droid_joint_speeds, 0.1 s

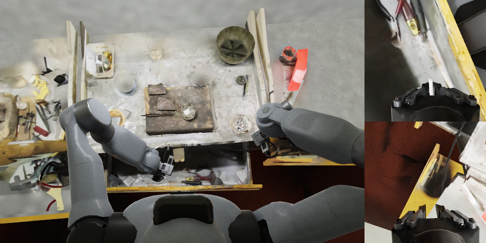R joints -84 -55 35 129 18 -28 -62, 319 -418 190, 7 -52 -85, 91 39 -16, 20. L joints 159 75 -56 -99 -55 20 0, 251 83 -210, -9 -15 -98, -93 36 3, 9. Camera 44 2 1150, 34 -1 -94, -3 -100 0

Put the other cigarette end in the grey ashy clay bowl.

[0.00, 0.00, 0.00, 0.00, 0.00, 0.00, 0.00, 0.77, 0.00, 0.01, 0.01, 0.02, 0.01, -0.01, 0.03, 1.00]
